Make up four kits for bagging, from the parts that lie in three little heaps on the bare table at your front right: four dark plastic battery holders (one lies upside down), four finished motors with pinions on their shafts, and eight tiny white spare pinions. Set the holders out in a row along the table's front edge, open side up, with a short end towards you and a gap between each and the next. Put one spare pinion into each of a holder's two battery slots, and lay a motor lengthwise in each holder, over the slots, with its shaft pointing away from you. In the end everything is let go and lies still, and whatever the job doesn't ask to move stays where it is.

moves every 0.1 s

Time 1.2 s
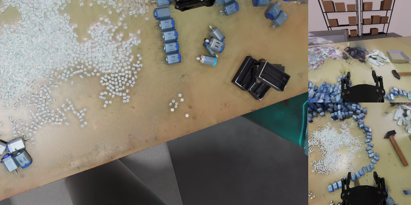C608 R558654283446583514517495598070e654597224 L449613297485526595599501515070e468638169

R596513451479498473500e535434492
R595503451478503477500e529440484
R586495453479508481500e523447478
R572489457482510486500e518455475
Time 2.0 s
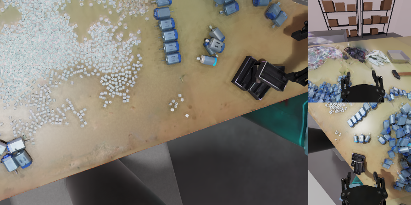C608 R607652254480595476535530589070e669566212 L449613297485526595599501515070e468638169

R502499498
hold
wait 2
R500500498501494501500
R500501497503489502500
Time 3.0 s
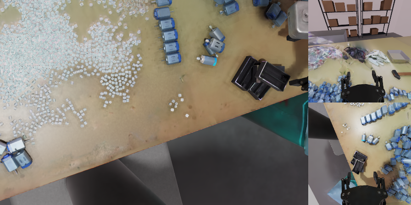C608 R606652252482596478504523597070e669565211 L449613297485526595599501515070e468638169

R500502494503482503500
R500502495504482503500
R500502494503482502500
R500502494503482502500
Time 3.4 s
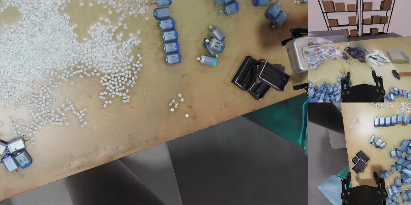C608 R606653250484596478478518596070e669564210 L449613297485526595599501515070e468638169

R499502495503481503500
R499502494503481503500
R499502495503482503500
R500503494503482502500
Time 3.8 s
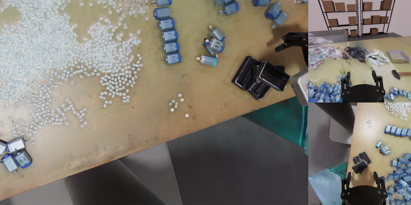C608 R606653249485597479452511587070e669564210 L449613297485526595599501515070e468638169

R500503495503482502500
R499503494503481503500
R500503495502481503500
R500503496502482502500
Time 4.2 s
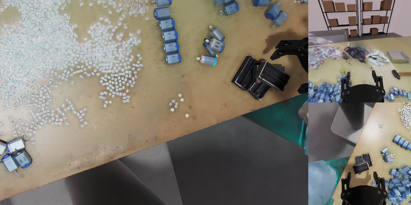C608 R606654248487597480430506571070e669564210 L449613297485526595599501515070e468638169

R500504497503482502500
R499504496503481503500
R499504497502483502500
R499505498501486502500
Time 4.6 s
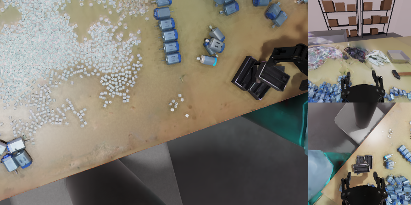C608 R606656247489597481414501551070e669564210 L449613297485526595599501515070e468638169

R499503498500492501500
hold
hold
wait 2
R499515498
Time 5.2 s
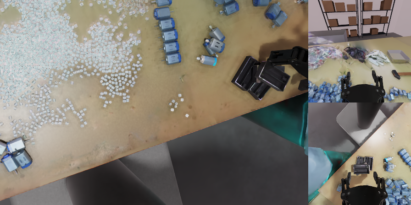C608 R606657247489598481412500547070e669565211 L449613297485526595599501515070e468638169

R498526497501500501500
R498522494
R500514495
R500511498
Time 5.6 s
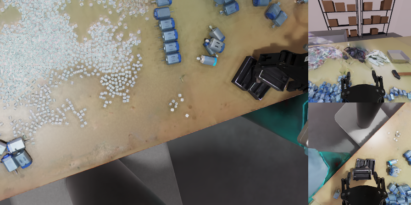C608 R605664245489598481412499547070e669567212 L449613297485526595599501515070e468638169

R500507499499501500479
R500502499499501500479
R499500500500500500485
R500500500500500500493
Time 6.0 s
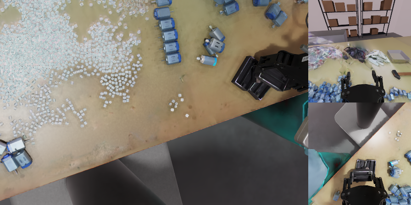C608 R605666245489597481412499548057e668568213 L449613297485526595599501515070e468638169

R500500500500500500493
R500500500500500500493
R500494500
R500488500
R499478501
R499472502
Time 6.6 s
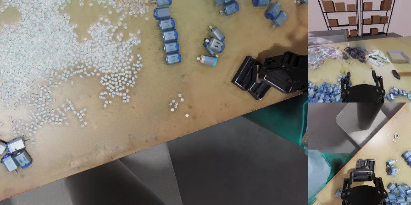C608 R605660244489597479412500548057e669566211 L449613297485526595599501515070e468638169

R500482503
R500493503
hold
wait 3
R486501496500501501490
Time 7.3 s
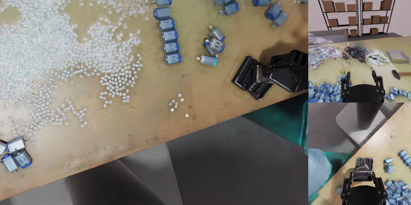C608 R605657245489597481412499548057e669565211 L449613297485526595599501515070e468638169

R471503491499502502490
R474502491
R474502490497502504490
R469504489496504505490
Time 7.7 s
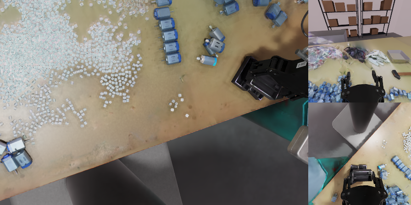C608 R594658242484596479414497552057e668569214 L449613297485526595599501515070e468638169

R463505487495504506490
R473503490496502504490
R473503490495504505490
R468503489494507506490
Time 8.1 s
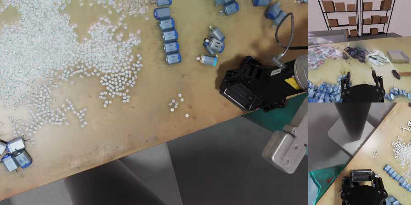C608 R582659237476594474418495557057e665574219 L449613297485526595599501515070e468638169

R464505487493507507490
R476504491495504505490
R476504491495506505490
R469504490493509506490
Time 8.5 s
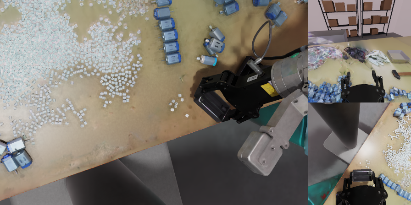C608 R571659233466589470425493565057e663579222 L449613297485526595599501515070e468638169

R465505487492509506490e490512513
R465505488492510504490e489513514
R465503490493511502490
R468503491494510502490
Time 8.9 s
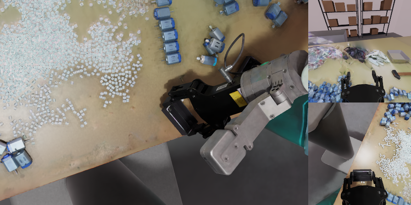C608 R557661229457584467436497577057e658585227 L449613297485526595599501515070e468638169

R469504488496511498490
R467505487498513493490
R470501486499509495490
R469501486501508494490
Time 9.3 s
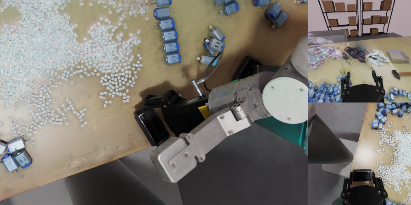C608 R546663226459587473451504587057e650594232 L449613297485526595599501515070e468638169

R467503487503511490490
R472500487502506494490
R471499487503504496490
R471503492505507492490
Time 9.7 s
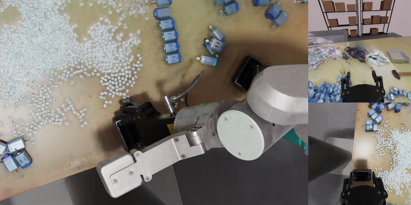C608 R536664221465592481462505592057e637602239 L449613297485526595599501515070e468638169

R476500489502503496490
R480503499505502494490e458466545
R475503501506502495490e451472539
R481501502504500497490e465480525
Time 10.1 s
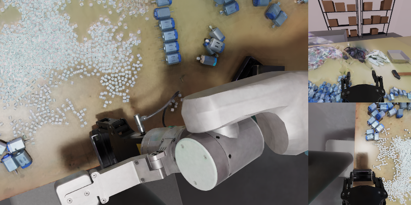C608 R528664217470594485466505594057e621595251 L449613297485526595599501515070e468638169

R485506501504500498490
R487512500504503497490
R487514493502503496490e472503506
R489512495501502497490e475500505
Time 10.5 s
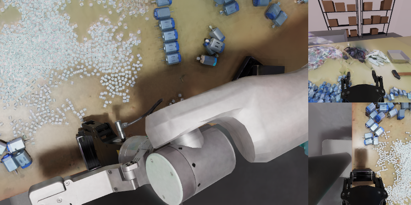C608 R523668216473596489470502595057e612595254 L449613297485526595599501515070e468638169

R490509499502501498490
R493507499
R494506497501501498490e485495504
R494506498e483490506
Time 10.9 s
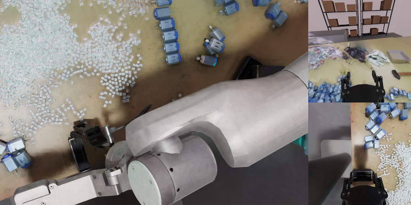C608 R520671215475596491471502596057e606595255 L449613297485526595599501515070e468638169

R494506501502501498490
R495506501
R496504499e486488506
R498502499e490486506
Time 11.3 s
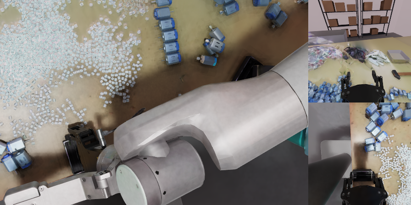C608 R518673214476597492472502596057e601593256 L449613297485526595599501515070e468638169

R500500504
R500501502
hold
hold
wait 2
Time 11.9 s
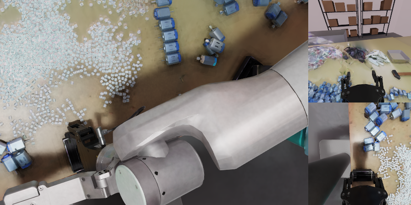C608 R518673215477597493472501596057e600590257 L449613297485526595599501515070e468638169

R500500501501501500514
R500501501501501500513
R506489500500499500510e498477508
R511476502e503463511
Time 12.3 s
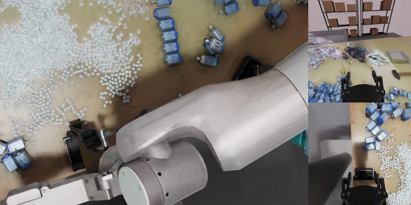C608 R520670214477597492472502596068e601587258 L449613297485526595599501515070e468638169

R522478513503494499500
R531488517503491499500
R537495516503490498500
R523497511502495499500e510463503
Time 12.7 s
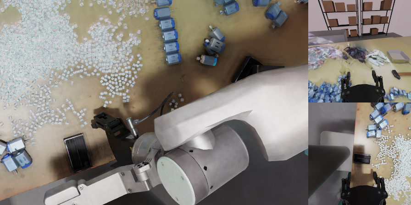C608 R530666218479597491461500592068e609574260 L449613297485526595599501515070e468638169

R523497510502494499500e507458502
R530495515504489499500
R536495517503488498500
R536495517503489498500
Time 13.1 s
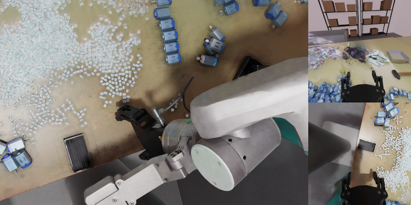C608 R542665223482598490447499585068e614559260 L449613297485526595599501515070e468638169

R536495517503489499500
R533495514502489499500
R534495515502488499500
R534495515502487499500e532486484
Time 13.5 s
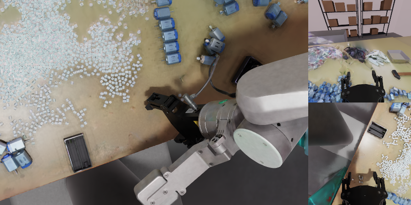C608 R556664228486598489431498572068e622548256 L449613297485526595599501515070e468638169

R530496514502490499500e534497485
R528497511501491500500
R531496511501487500500
R525496511501490500500e528498483
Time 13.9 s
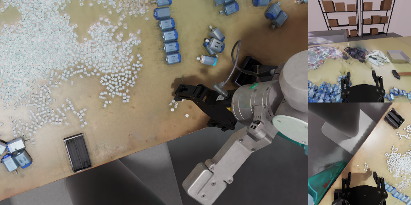C608 R568663233490599488419498558068e634545250 L449613297485526595599501515070e468638169

R525496512501490500500e532505480
R528497510500487500500
R520497509501491500500
R519497510501491501500e528512479
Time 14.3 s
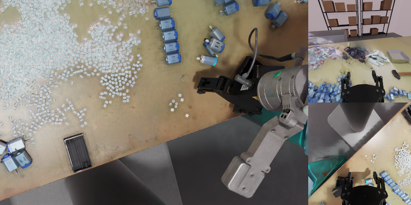C608 R578661237493599488409499542068e645546242 L449613297485526595599501515070e468638169

R526497510500485501500e533517473
R529497511499484501500
R527497512499484501500
R525497512500487501500
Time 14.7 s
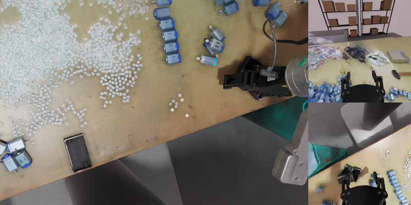C608 R590660241498599485402501518068e655551233 L449613297485526595599501515070e468638169

R523497511500491501500e522518474
R521499508500494501500e519519475
R518502506499496502500
R514503504499497502500
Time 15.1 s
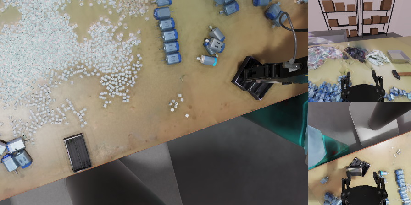C608 R600660245500599485400501507068e662557225 L449613297485526595599501515070e468638169

R511502505499498501500
R509501503499499501500e507513488
R507501503500499501500e507514487
R505503498499500502500
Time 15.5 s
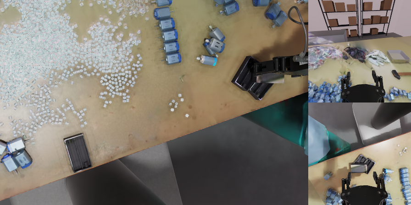C608 R604660247501599485400501503068e665560221 L449613297485526595599501515070e468638169

R505503498499499502500
R505502501
R504501501499499501500
R501500501
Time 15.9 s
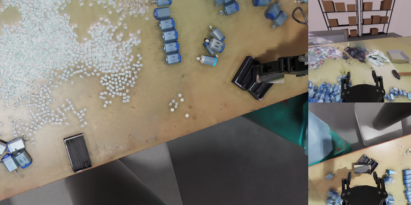C608 R607661248501599485400501501068e666561219 L449613297485526595599501515070e468638169

hold
R497500499e502505497
R497500499e502505496
R498502496
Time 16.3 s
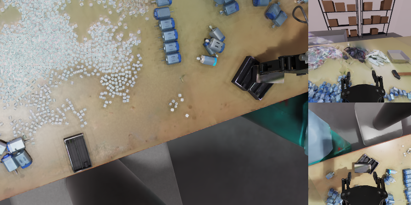C608 R607661248501599484400501501068e666562219 L449613297485526595599501515070e468638169

R498501498
R498499501
hold
hold
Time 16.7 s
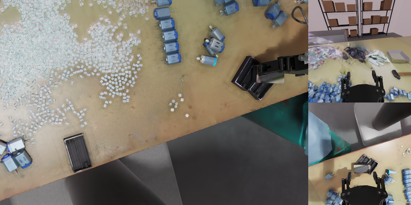C608 R606661248500599484400500501068e666563219 L449613297485526595599501515070e468638169

hold
hold
R499506498500501500500
R498512495500503500500
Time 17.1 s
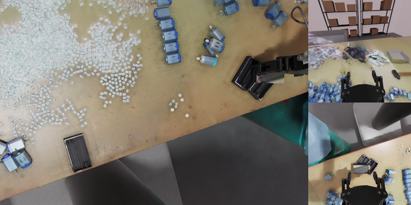C608 R606663248500599485400500503068e666563219 L449613297485526595599501515070e468638169

R499515494
R500516495
R501514497
R501512498
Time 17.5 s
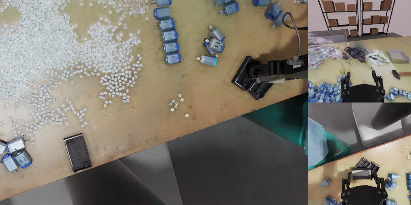C608 R606668246499599485400500504068e665563221 L449613297485526595599501515070e468638169

R501507499500500500481
R501503499500500500481
R501501500500500500486
R501501500500500500492
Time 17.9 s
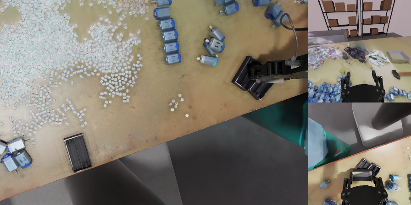C608 R606669246499599485400500504058e665563221 L449613297485526595599501515070e468638169

R500501500500500500492
R500501500500500500493
R501495500
R501489500
R499478501
R498472502
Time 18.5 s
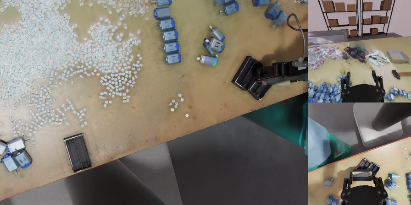C608 R607664245500599483400501504058e666563219 L449613297485526595599501515070e468638169

R497481503
R498492503
R499498502
R499499501
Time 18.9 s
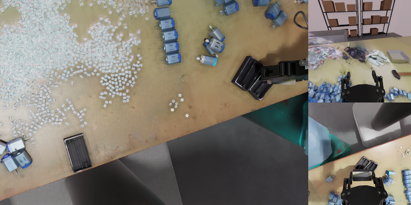C608 R606661246499599484400500504058e666563218 L449613297485526595599501515070e468638169

R499499501
R499499501
R499499501
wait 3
R490500497498505499490
R481501493497511498490
R476503491496514497490
R476503489496516497490
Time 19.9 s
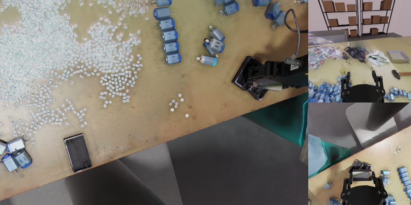C608 R598661243499598481402503522057e663562224 L449613297485526595599501515070e468638169

R476503490496516497490
R475503489496516497490
R475503490497517496490
R475503489498517497490
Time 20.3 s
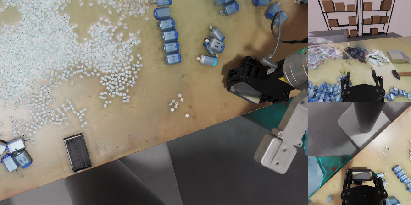C608 R588662239497597477412508546057e657561233 L449613297485526595599501515070e468638169

R475503489499517497490
R475503489499517497490
R474503489500517498490
R475504488501517498490
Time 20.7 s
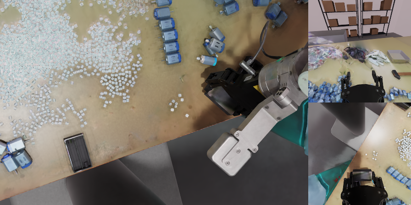C608 R578663236495598479427511568057e652563239 L449613297485526595599501515070e468638169

R475504487502517499490
R475503488502517499490
R475503487502517500490
R475503487503517500490
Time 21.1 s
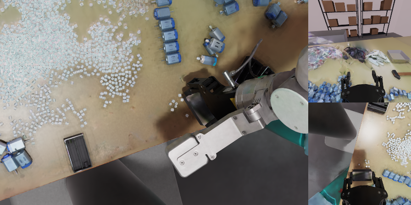C608 R568663232490599486448507585057e647568244 L449613297485526595599501515070e468638169

R475504486503515500490
R475504485502512501490
R478510485501509501490
R483514487500506501490
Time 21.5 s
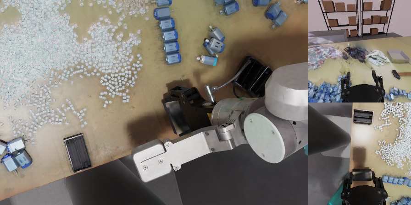C608 R559665229487599493463502593057e642579246 L449613297485526595599501515070e468638169

R487515488499505501490e486514507
R491513493500505500490
R494510497501503499490
R495508498501502500490
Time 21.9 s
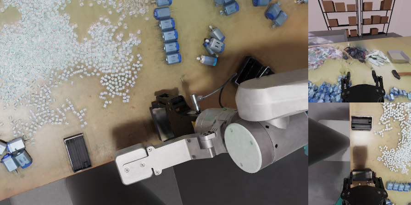C608 R554669226485599494469501595057e637583249 L449613297485526595599501515070e468638169

R496507497501502500490
R496507497e492501505
R496507497500502499490
R496506500
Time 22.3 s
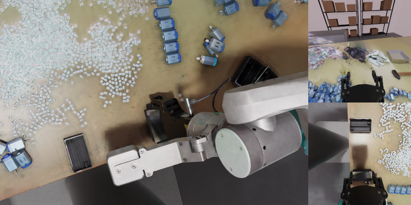C608 R552672225485599495471500596057e634584250 L449613297485526595599501515070e468638169

R498505498500502500490
R500503499e496495504
R501502499e496493505
R501500503
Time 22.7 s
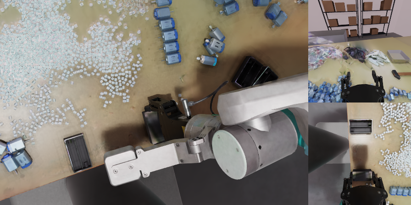C608 R552672225485599495473500596057e633584251 L449613297485526595599501515070e468638169

hold
hold
hold
R501501500500500499514
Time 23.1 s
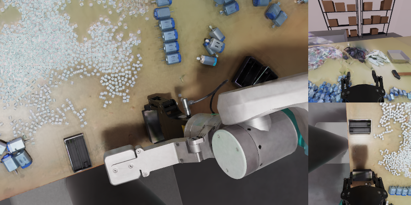C608 R552672225485599496473500596058e632584251 L449613297485526595599501515070e468638169

R501501500500500500513
R500501500501500495510
R501501500503500489500e458482524
R498499502505498485500e437473531
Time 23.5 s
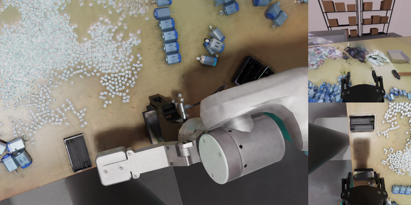C608 R554673223496600496475503597069e623581255 L449613297485526595599501515070e468638169

R498498506507497483500
R496498507507497483500
R496500503506498482500e422466511
R496500505506498484500e422460503
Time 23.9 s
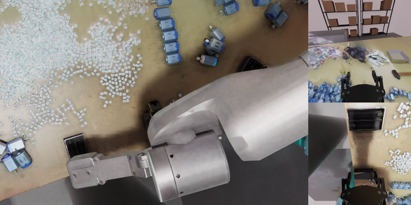C608 R554673223521598503475503597069e597571261 L449613297485526595599501515070e468638169

R496498510507497486500
R497498507504498493500
R497500504502498498500e485491497
Re494494499
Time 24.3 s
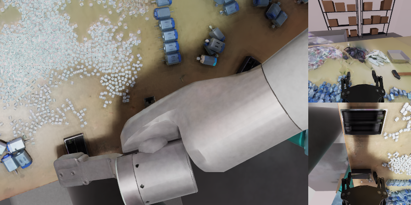C608 R553673225530595507473501596069e583564259 L449613297485526595599501515070e468638169

R499500502
hold
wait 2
R499500497501501498500
R498500493502503495500
